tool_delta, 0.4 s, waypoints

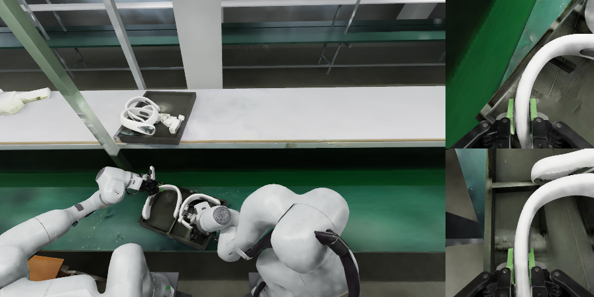R -171 959 301, -47 87 15, 32 1 95, 19. L -394 964 539, 59 78 21, 35 -2 -94, 21. Camera 1078, -1 75 66, 100 2 0

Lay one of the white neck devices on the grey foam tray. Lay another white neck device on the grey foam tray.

R494501506500499498482 L494499504501497501479
